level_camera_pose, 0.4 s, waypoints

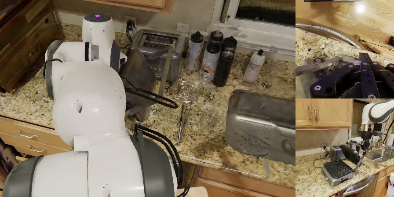R -160 728 577, -9 99 -7, -99 -10 -6, 0. Camera 1046, 0 77 64, 100 0 0
R460682394491599493401490494000

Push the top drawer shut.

R426700397503599512400502507000
